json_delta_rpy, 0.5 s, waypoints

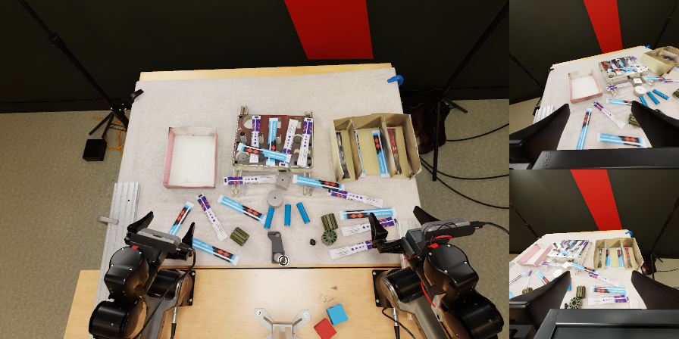R 136 -255 241, 88 20 -42, 16 -98 -13, 100. L 130 258 228, 86 -20 -47, -25 -97 -5, 100. Camera -38 -1 955, 38 8 -92, 0 -100 -8

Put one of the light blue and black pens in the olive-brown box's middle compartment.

{"right": {"position": {"x": 24.4, "y": 7.8, "z": -13.6}, "rotation": {"roll": -3.6, "pitch": 10.1, "yaw": -5.7}, "grip": 0.86}, "left": {"position": {"x": 26.7, "y": -0.2, "z": -18.7}, "rotation": {"roll": 2.8, "pitch": 12.8, "yaw": -0.7}, "grip": 0.79}}
